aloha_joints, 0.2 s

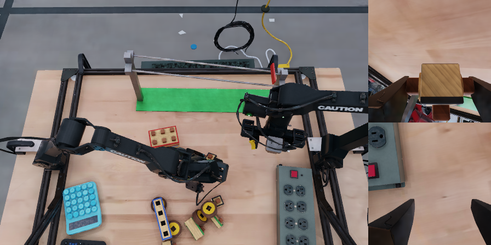R joints -14 79 60 -72 -15 -91, 11 -240 130, -25 5 -97, 22 98 0, 56. L joints -11 126 92 -25 -30 109, -12 -72 74, 41 -54 -74, 44 82 -36, 58. Camera -304 2 1023, 41 1 -91, 0 -100 -1
[-0.185, 2.192, 1.605, -0.435, -0.526, 1.897, 0.72, -0.253, 1.373, 1.051, -1.264, -0.255, -1.594, 0.70]

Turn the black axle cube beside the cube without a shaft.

[-0.186, 2.234, 1.619, -0.433, -0.560, 2.061, 0.21, -0.253, 1.373, 1.051, -1.263, -0.255, -1.594, 0.70]
